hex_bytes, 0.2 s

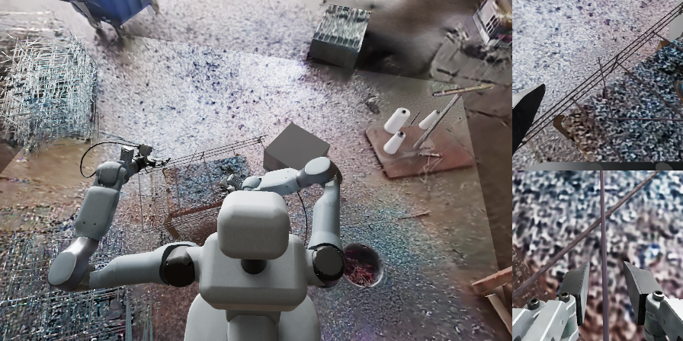R -185 1328 684, -57 77 29, 45 0 90, 31. L -442 1064 752, 32 60 73, 91 0 -41, 101. Camera 1586, 0 85 53, 100 0 0

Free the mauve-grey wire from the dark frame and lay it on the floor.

8127FA7F3800800800B34800800800800800800000
